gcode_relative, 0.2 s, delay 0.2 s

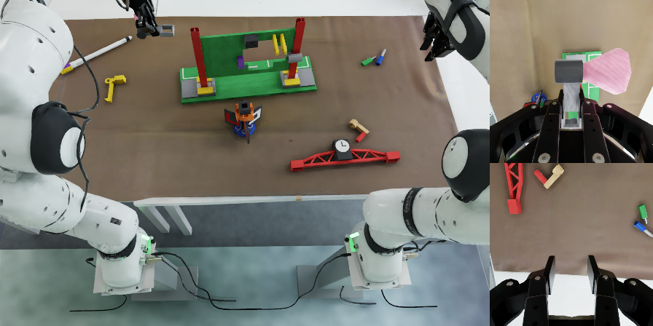R 444 -509 318, -1 0 -100, 100 7 0, 39. L 524 269 342, 4 -16 -99, 100 4 3, 21. Camera -249 16 1089, 42 0 -91, -2 -100 -1

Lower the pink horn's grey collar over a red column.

T1 G91 G1 X0.0 Y0.0 Z0.0 A0.0 B0.0 C0.0 S39.6
T2 G91 G1 X5.9 Y-12.6 Z-2.9 A-0.3 B0.5 C0.6 S0.1
